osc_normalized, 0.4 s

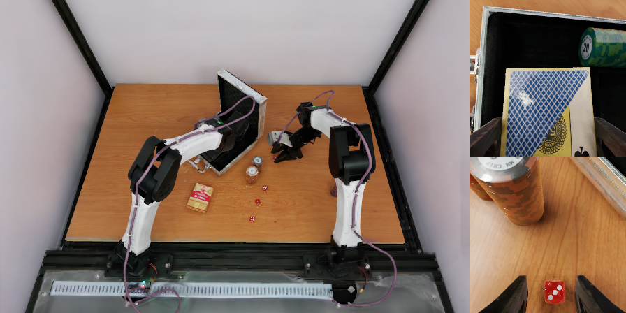R 385 -142 30, -13 63 -76, 98 19 -2, 35. L 416 95 58, 49 30 -82, 71 -69 17, 65. Camera -178 1 952, 52 1 -85, 0 -100 -1

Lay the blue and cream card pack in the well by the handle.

[-0.004, 0.001, 0.002, 0.000, 0.000, 0.000, 0.20, -0.003, 0.001, 0.005, 0.000, 0.000, 0.000, -0.23]
